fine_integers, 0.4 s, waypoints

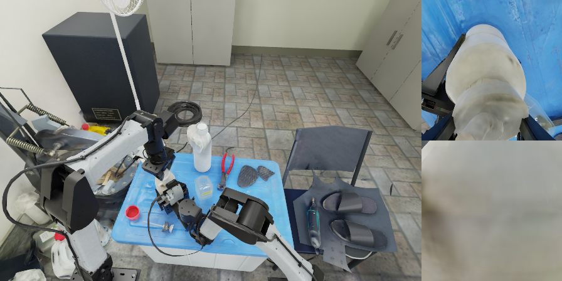R 312 168 60, 76 65 -1, 64 -76 7, 73. L 305 161 164, 4 -4 -100, 92 -39 6, 44. Camera -126 -17 791, 69 2 -72, 5 -100 2
31217,16765,5975,-18246,-7374,-18477,7337,30539,16072,16357,25695,17013,206,4422

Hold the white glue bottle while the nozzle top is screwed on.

31346,16694,5858,-18308,-7468,-18487,3315,30044,16380,14838,29371,10797,-139,3740
